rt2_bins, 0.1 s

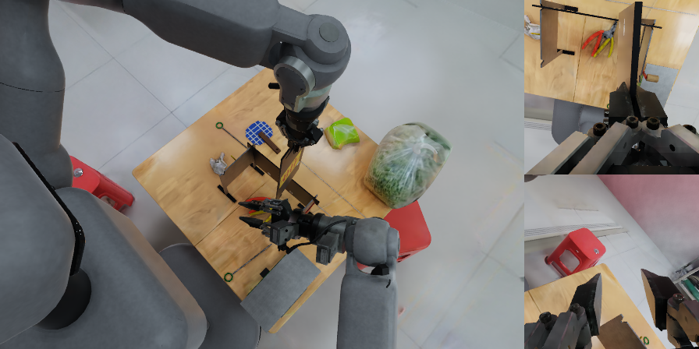R 279 5 376, -43 83 -35, 49 54 69, 37. L 440 7 473, 0 0 -100, 21 -98 0, 4. Camera 171 -177 1111, 26 28 -93, 73 -68 0

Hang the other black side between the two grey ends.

0 130 128 129 121 115 133 150 128 128 128 128 128 128 255
